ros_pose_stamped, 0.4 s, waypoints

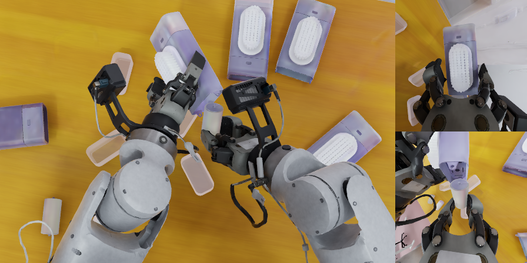R 423 27 135, 35 72 -60, 55 -68 -49, 27. L 503 92 172, 91 -7 -40, 34 -43 84, 82. Camera 215 5 996, 23 5 -97, 22 -98 0
right_pose: {position: {x: 0.4234, y: 0.0274, z: 0.1352}, orientation: {x: -0.870, y: -0.204, z: -0.285, w: 0.346}}
right_gripper: {position: 0.0274}
left_pose: {position: {x: 0.5026, y: 0.0920, z: 0.1716}, orientation: {x: 0.720, y: 0.428, z: 0.445, w: 0.316}}
left_gripper: {position: 0.0819}

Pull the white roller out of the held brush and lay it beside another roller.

right_pose: {position: {x: 0.4127, y: 0.0185, z: 0.1368}, orientation: {x: -0.868, y: -0.205, z: -0.292, w: 0.347}}
right_gripper: {position: 0.0000}
left_pose: {position: {x: 0.5212, y: 0.0979, z: 0.1653}, orientation: {x: 0.755, y: 0.389, z: 0.446, w: 0.283}}
left_gripper: {position: 0.0429}
